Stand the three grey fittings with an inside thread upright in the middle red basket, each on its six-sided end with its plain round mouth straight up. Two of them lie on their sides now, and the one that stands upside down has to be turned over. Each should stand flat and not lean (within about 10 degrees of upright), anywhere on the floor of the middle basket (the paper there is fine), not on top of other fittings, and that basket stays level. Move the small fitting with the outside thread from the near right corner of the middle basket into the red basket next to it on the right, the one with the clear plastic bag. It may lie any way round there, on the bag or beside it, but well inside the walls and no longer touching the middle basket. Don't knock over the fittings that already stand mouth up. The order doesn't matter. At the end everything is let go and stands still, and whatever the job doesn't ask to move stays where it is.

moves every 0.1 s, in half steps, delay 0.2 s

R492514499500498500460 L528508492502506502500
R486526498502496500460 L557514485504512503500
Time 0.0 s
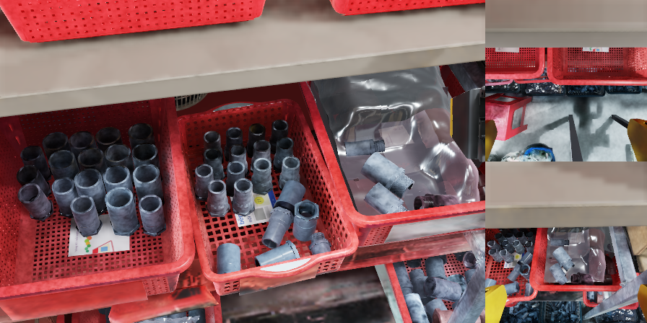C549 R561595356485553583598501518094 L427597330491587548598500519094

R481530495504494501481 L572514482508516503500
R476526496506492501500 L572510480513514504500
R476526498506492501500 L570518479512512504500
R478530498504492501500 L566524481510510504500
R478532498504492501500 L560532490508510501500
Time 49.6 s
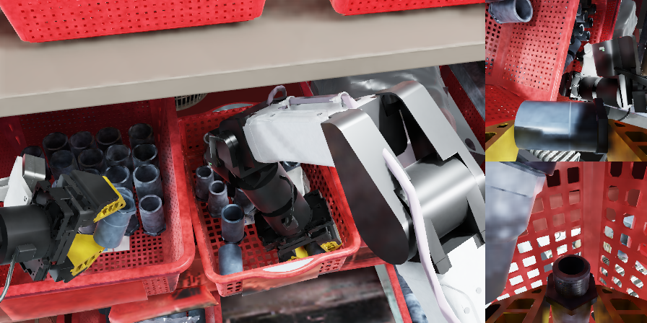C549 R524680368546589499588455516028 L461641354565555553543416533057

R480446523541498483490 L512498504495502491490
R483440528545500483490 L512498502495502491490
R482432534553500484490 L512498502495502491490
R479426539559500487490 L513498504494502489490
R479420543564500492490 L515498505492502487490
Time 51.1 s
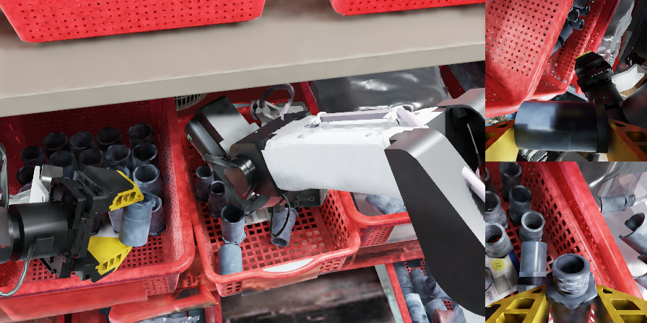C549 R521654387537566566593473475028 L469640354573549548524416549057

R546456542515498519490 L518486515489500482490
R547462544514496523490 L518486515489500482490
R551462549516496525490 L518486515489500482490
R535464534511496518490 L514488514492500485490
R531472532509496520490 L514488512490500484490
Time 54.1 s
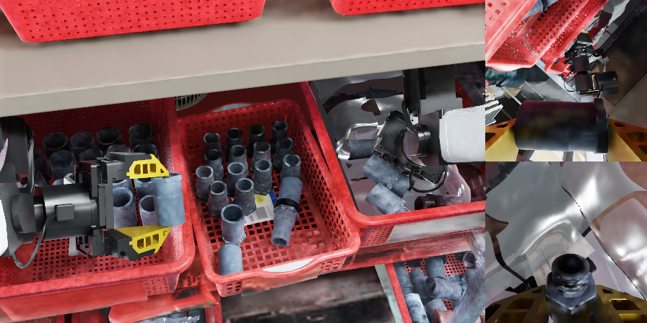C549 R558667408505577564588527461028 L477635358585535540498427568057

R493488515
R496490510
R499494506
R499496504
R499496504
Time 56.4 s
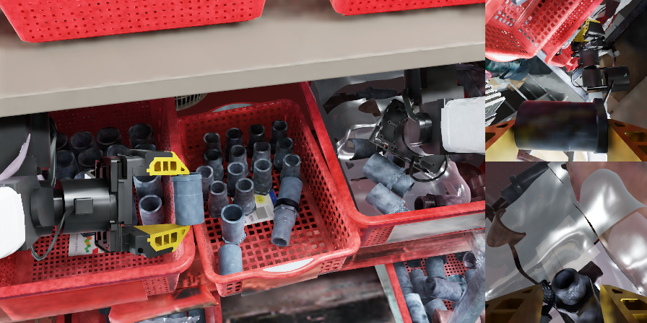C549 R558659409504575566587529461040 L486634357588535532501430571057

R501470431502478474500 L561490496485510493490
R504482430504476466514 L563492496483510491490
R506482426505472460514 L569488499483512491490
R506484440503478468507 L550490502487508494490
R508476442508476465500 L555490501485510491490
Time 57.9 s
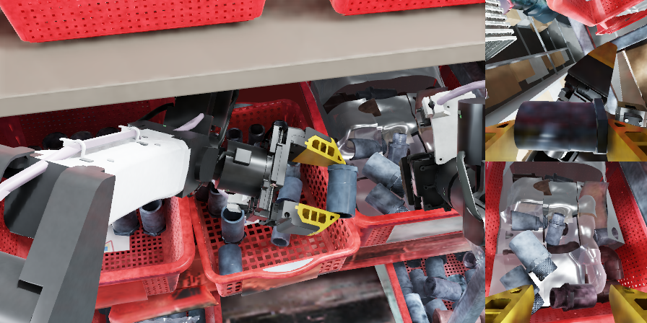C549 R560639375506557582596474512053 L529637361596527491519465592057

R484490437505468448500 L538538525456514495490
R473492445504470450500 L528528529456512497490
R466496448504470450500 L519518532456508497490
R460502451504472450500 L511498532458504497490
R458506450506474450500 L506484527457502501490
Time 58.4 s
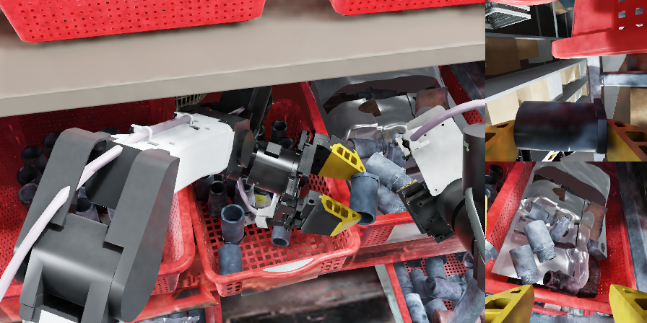C549 R554633366501550587580448529053 L537646367595522476526496597057

R455508454506476450500 L499468518455502503490
R457510454507478448500 L496462513459500503490
R460514461506480450500 L487468508467498503490
R467518466506482454500 L479476505471496503490
R480520474505488460500 L477486504477494502490
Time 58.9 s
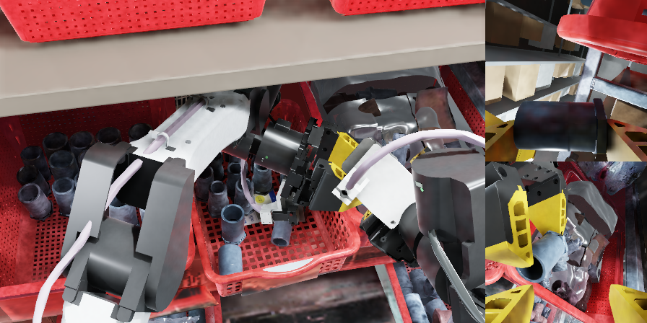C549 R539630359493544589555427540053 L539641369593519468526530592057

R484524485504492466500 L470498507484494501490
R487528492501494472500 L469504503481494503490
R491530494500496476500 L469506503486494502490
R493526493499496480500 L473510506492494499490
R493522493501498482500 L475512502492496501490
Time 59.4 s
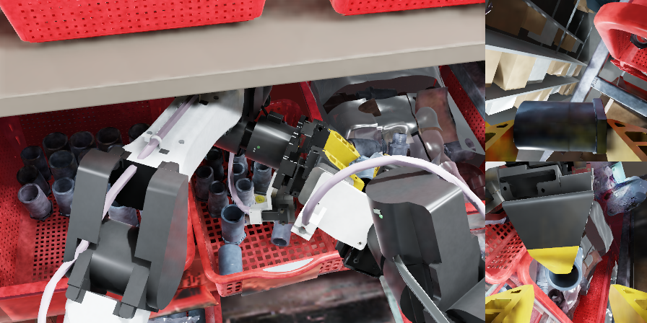C549 R532631357492543590537417543053 L535639368593518468522544587057

R493522493501498484500 L476510498488496500490
R495520495501498484500 L476504500492496501490
R495518495501496484500 L477506504494496499490
R499516494500498486500 L479506505494496499490
R501512492502500490500 L485508508
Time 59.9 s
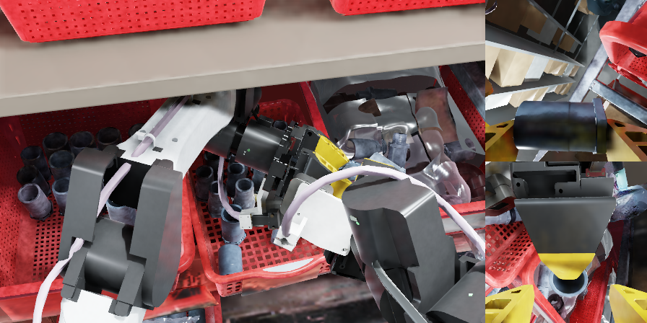C549 R529634357492543590530415543053 L532639367593518468520550584057

R505508493501500492500 L488508508
R507508493 L489508506
R507510493 L489508506
R507510493 L489508506
R507510493 L491508507
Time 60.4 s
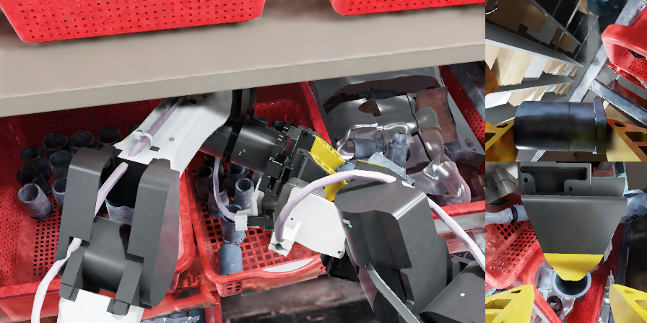C549 R528634357492543590528414543053 L531639367593518468520550584057

R507508495 L493506503
R505504495 L498504500
R503500496
hold
hold
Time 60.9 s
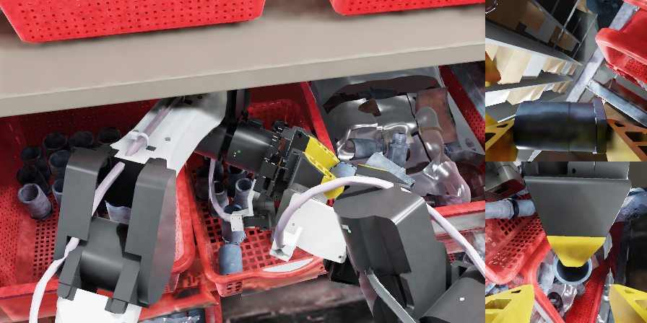C549 R529635356493543590526414543053 L530640368593517469519550584057

hold
hold
R498504514502500500500
R496508524504498501500
R495514530
R497522520497498495500
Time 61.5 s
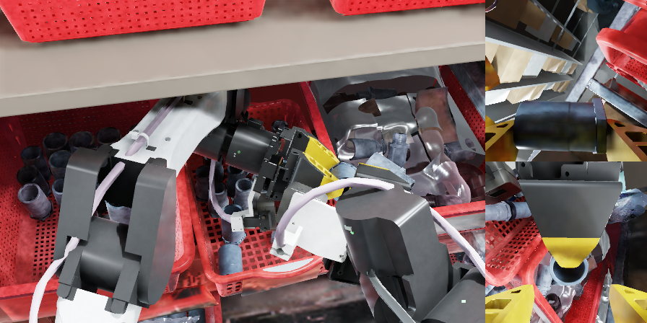C549 R528633358492539592528413540053 L530640368593517469519551584057

R495520517497496495500
R495516517
R497518520
R497520520
R497518520
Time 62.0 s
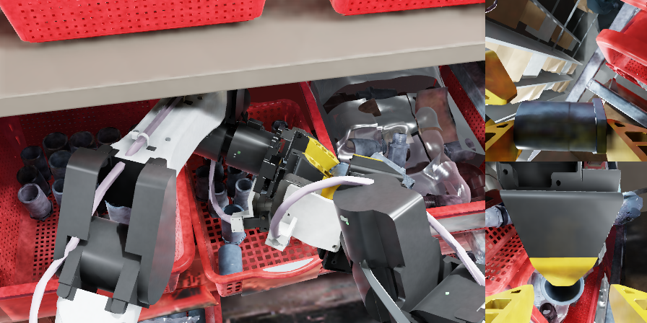C549 R528635361493539592526412539053 L530640368593517469519551584057

R495516517
R496512513
R496508510
R497504508
R497504508
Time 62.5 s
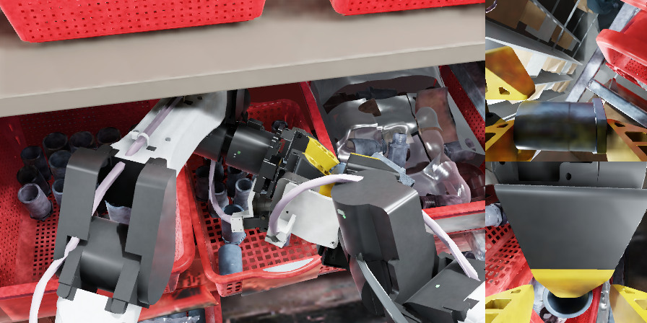C549 R528637363494540592525412540053 L530640368593517469519551584057

R497504508
R497504508
R495502505
R495498505
R497496504
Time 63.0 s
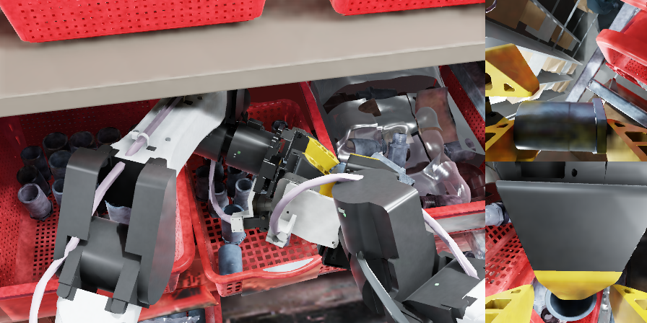C549 R528638364493541591525412541053 L530640368593517469519551584057

R497494504
R497492504
R497494504
R497492504
R498492502
R500492502
R498494502
R498494502
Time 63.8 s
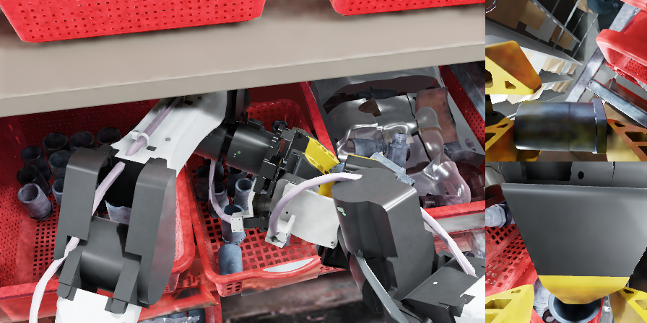C549 R528638364492541591525413542053 L530640368593517469519551584057

R500496502
hold
hold
hold
R502504498498500500465
R505510497498500498465
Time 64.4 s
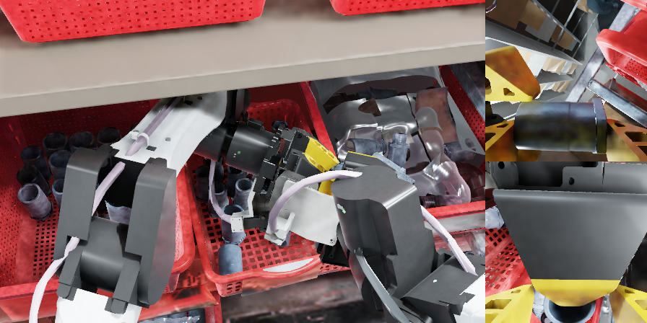C549 R528638364492541591525412541053 L530641368593517469519551584057

R505508497498500498483 L500498500500500500516
R503508496500500498486 L500500500502500500516
R503508496500500500486 L500500500502500500511
R505510497498500498486
R505514495 L500494500
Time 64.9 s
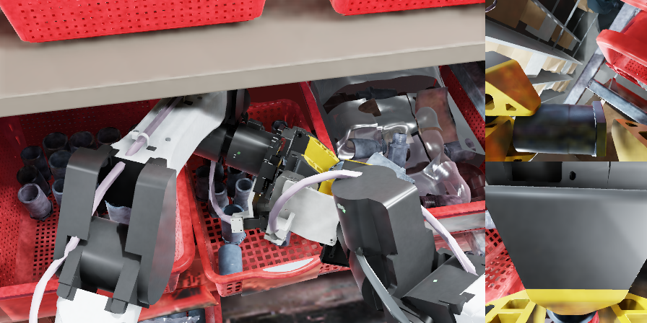C549 R527637365492540591526412541033 L530641368593517469519552583072

R505512495 L500494500
R533514485496500499490 L502492498
R561514476 L505492497498500500500
R581512467496502501490 L507488497
R571490465492502509490 L516480487492504501500
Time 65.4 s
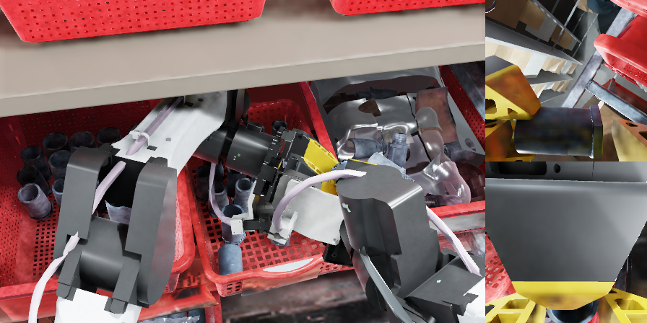C549 R532638364493541591526413541033 L530642368594517469519552583072

R558476465488502514490 L526470476486506500500
R552458466489504520490 L539466470486508498500
R541436472491508529490 L544480453476508498500
R534416479494510534490 L541486436465510500500
R514430488499506528490 L527486450471506501500
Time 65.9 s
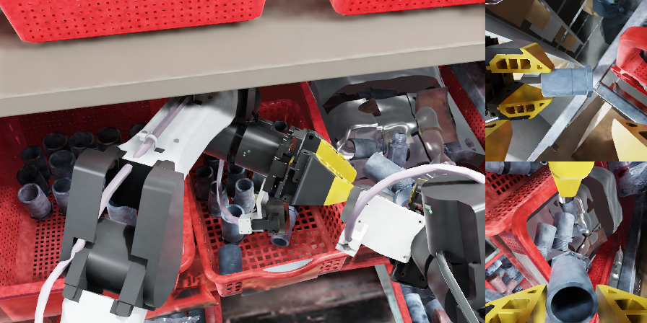C549 R549636355499552586533419549033 L534638363592515464521559578072

R503450494500506524490 L512486451480504499500
R499470494494506521490 L501488443480502501500
R492484501490512525490 L486492435484502499500
R483490507488514526490 L475496429490502500500
R483496507488514524490 L481496446
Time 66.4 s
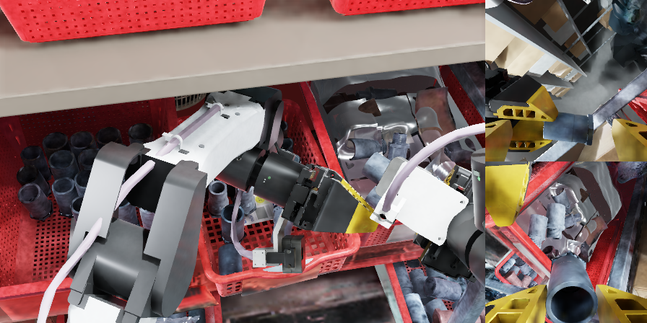C549 R552629353497555583546427550033 L536640349590512457520575563072

R464514512484516526490 L468494450507498495500
R444522517481520527490 L455494452513496494500
R451520516484518524490 L458492459513498494500
R453518516486524524490 L450492471517496495500
R448516522486528526490 L441496476523494496500
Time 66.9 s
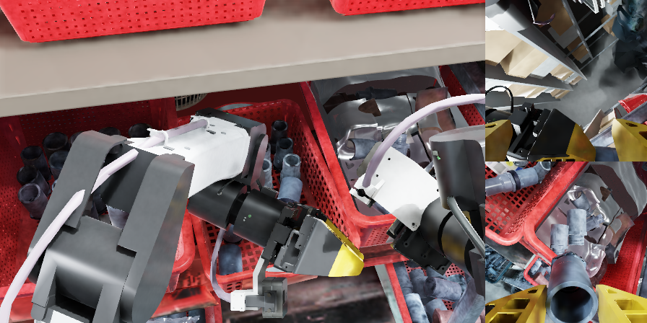C549 R544636356495568573560444557033 L529640336590511457520576562072

R443518523486526524490 L441496476523494496500
R441520525486530526490 L439492478525492496500
R435516528486530526490 L437498475525492496500
R437512526488528524490 L441502478523494498500
R439520528486532524490 L442504482525494498500
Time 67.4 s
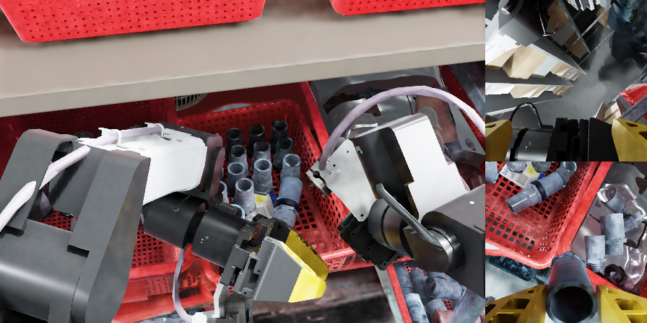C549 R531644359494577563573460556033 L517638330592513464517569570072

R440528531482534525490 L440506482527492498500
R453526525485530520490 L450504484522494500500
R460530522481530519490 L455500489525494498500
R460534524474530520490 L459500491525494496500
R461542526468532521490 L461498493527492496500
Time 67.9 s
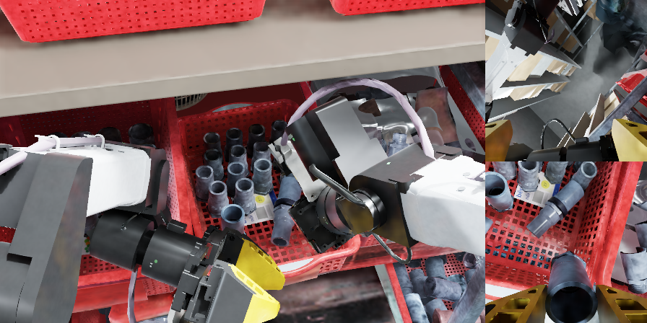C549 R523650364496583555584473547033 L508638327594516470514562578072

R470548519464534522490 L464496494527492496500
R482546513466532519490 L470494495525494496500
R490540511473528518490 L476496498519496497500
R493532507477524514490 L480498499517496497500
R493522503482518509490 L486498498512498498500
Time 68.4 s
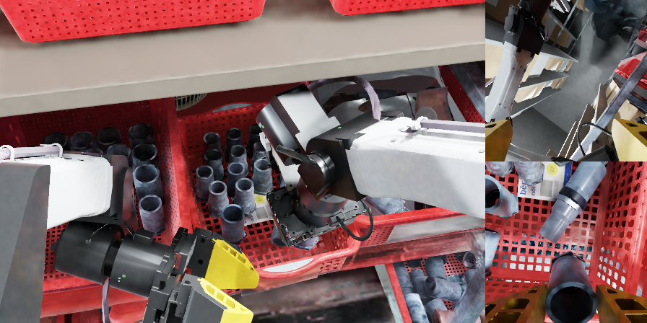C549 R518661368497593536593490534033 L501637326596517478511550586072

R493518503487514508490 L488498498510498500500
R495516503489510506490 L490498500508498499500
R500516502489508504490 L490500500506498499500
R502516502491508503490 L490502500506498499500
R500516502491508503490 L490500500506498499500
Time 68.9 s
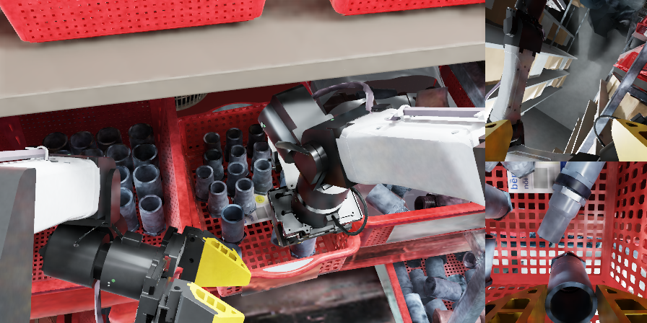C549 R519666368496596527596496527033 L500636326597517481510545589072

R500516502491508503490 L492500499506498499500
R499510504493506503490 L492500501
R500504502496504501490 L494500501
L493500503
R497500504 L496500501
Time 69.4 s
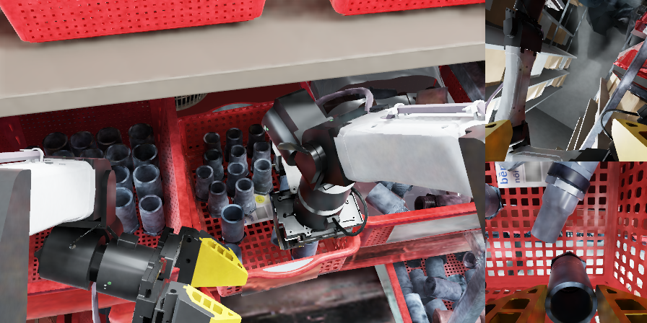C549 R519668368496597524597498525033 L499636325597517481510544589072

R497500504 L496502501
R497500504 L496502501
hold
hold
hold
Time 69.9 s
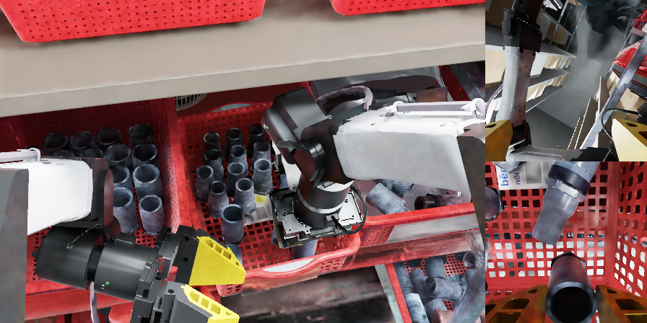C549 R519668368496597523597498524033 L498636326597517482509542590072

hold
hold
R497506504499500496490
R495512507499500492490
R492516509502500488490
R499512508502500488490
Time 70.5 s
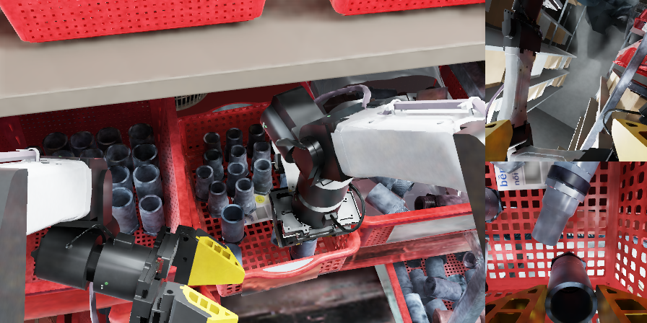C549 R518669369496597522597498523033 L498636326597517482509542590072

R499510504504498490490
R498512502503498492490
R498516502505498495490
R498514502505498495490
R498508498503498494490
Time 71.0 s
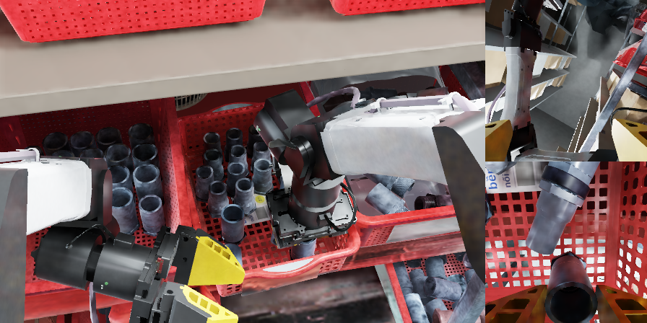C549 R519672370500598521597495523033 L498636326597517482509542590072

R501508494501498494490
R501506494503498494490
R499506496503498494490
R501504494503498494490
R501506496
R503506496
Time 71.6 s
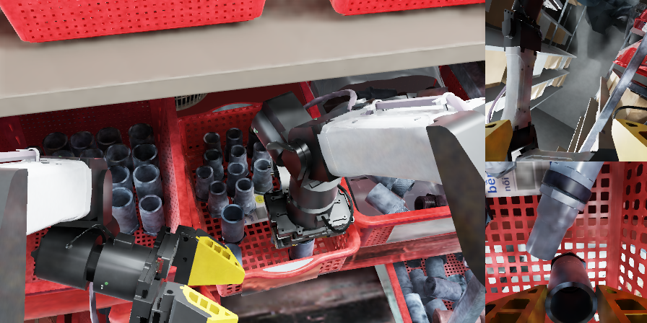C549 R518672370501597523597494523033 L498636326597517482509542590072

R505506495
R505506493
R503506492
R501502496
hold
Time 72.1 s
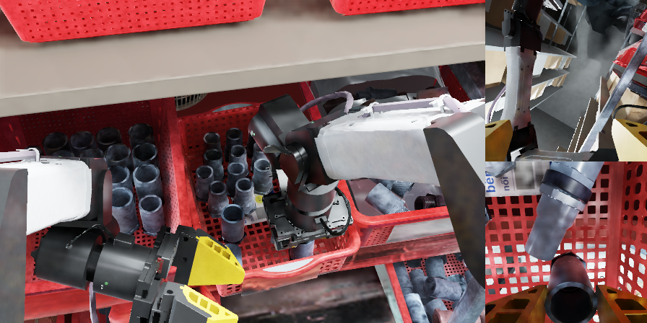C549 R518673370502597523597492523033 L498636326597517482509542590072

hold
R500502498498498502514
R500502498498498502513
R500500498500498502509
hold
hold
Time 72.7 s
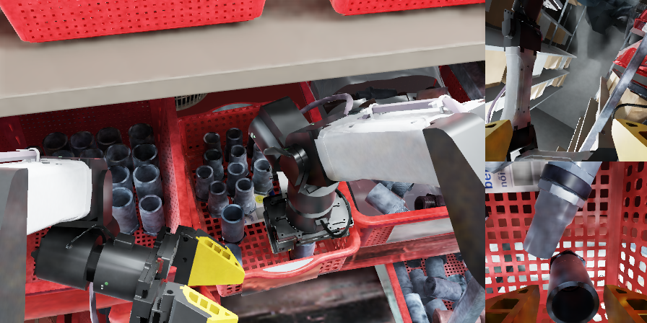C549 R519673370502597523597492523045 L498636326597517482509542590072

R498496502
R492480513506500503500 L500500500500500500482
R488464524511500506500 L500498500500500500482
R489452518509502506500 L495492493516502503492
R490440513508500503500 L492486488532506505500
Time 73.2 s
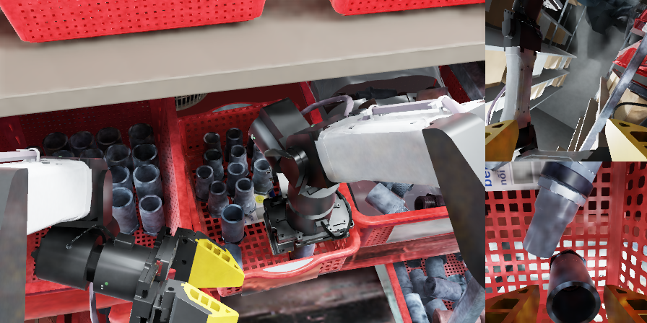C549 R519673370502597523597492524045 L498636326597517482509542590054

R486432512511500506500 L488478484546508506500
R478430513516500511500 L487472484554510507500
R464434508519498519500 L487474484558510506500
R453442500520496528500 L487478484560512508500
R444458493511494534495 L486482486561512508500
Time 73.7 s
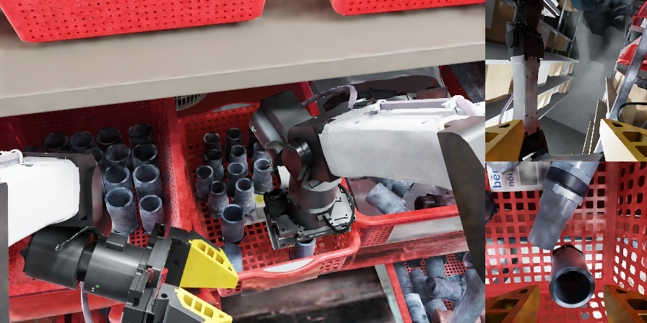C549 R517667370500597526597494524045 L496634323596524483511525596054

R440472482498492534495 L486486488563512508500
R436484481490492537500 L487492492564512507500
R431486478485490540500 L487498496562512506500
R433498477475490538500 L486502500562512506500
R437510475467488537500 L486502502560512506500
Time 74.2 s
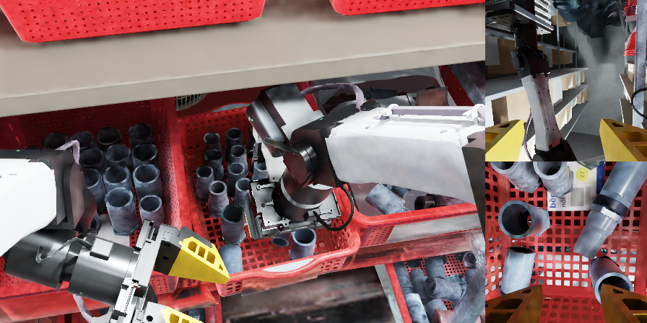C549 R506663368476593526594516529041 L493632322593534487517489598054

R452512484473492526500 L492498501546510506500
R463514490472494520500 L494498501540510505500
R470510495475496516500 L493496503536508504500
R473510502475496516500 L493496503536508504500
R482508501480496513500 L495494503532506503500
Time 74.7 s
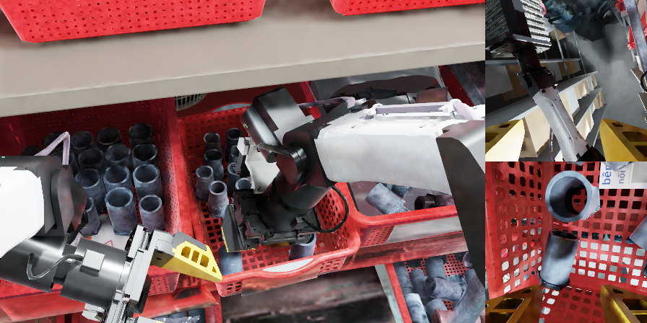C549 R499668363464593507590533530041 L491634322592539491523469592054

R485506506484498512500 L498494502528506503500
R487504506486496510500 L498492502524506500500
R488504508485496508500 L498492502524504500500
R488506508485496506500 L497492504524504500500
R488506508487496508500 L498492502524504502500
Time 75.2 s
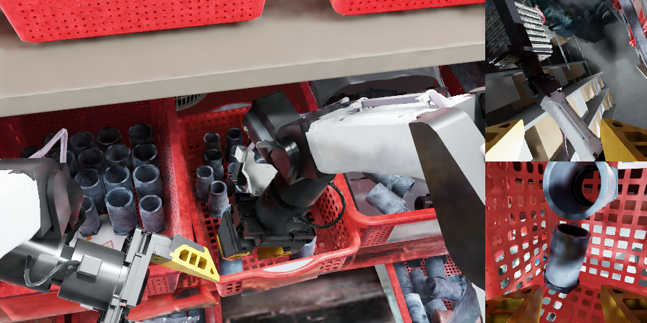C549 R498672361461592495588539526041 L491635322591541492525462589054

R490500511491496507500 L498490502520504501500
R492496511495498505500 L498490502518504501500
R492492513 L500490502516502501500
R492490513 L500490502514502500500
R492492513 L500490500510502500500
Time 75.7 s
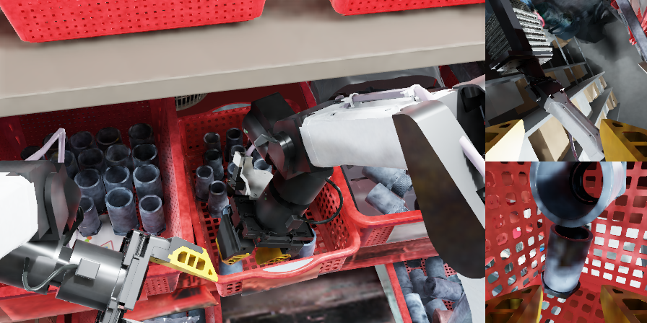C549 R498673361460591489587542525041 L490635323591542493526457586054

R494492513 L500494500506502499500
R494494509
R499498504
hold
hold
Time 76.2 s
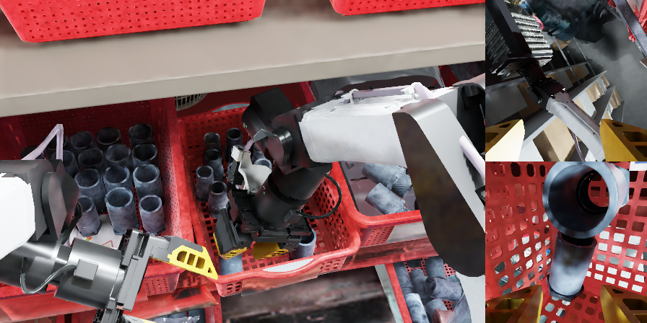C549 R497672363458590490587543526041 L490634323591542494527453584054

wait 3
R497508491
R496514485498498500500
R497518481
R499522482496500499500
R494528485498502502500
R492534485497504504500
R495532481494502501500
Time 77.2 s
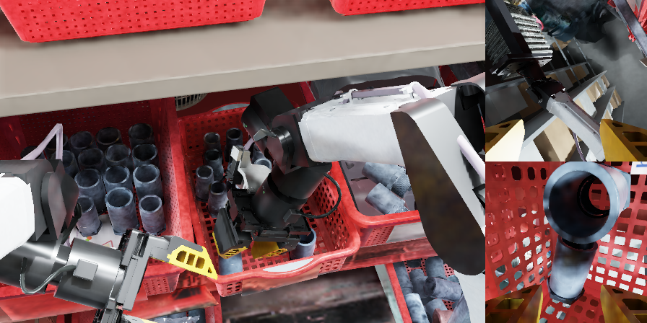C549 R496673364457590491586544526041 L490634323591542494527453584054

R496532475492502499500
R494530475492502497500
R492530476494502497500
R492532474494500497500
R494534475494500497500
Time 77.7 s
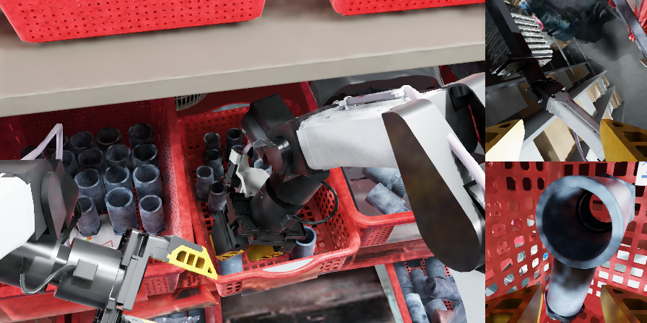C549 R494676364455589492585545526041 L490634323591542494527453584054

R496530473492502497500
R498526473492502497500
R500520476494502497500
R500518476
R502518476494500497500
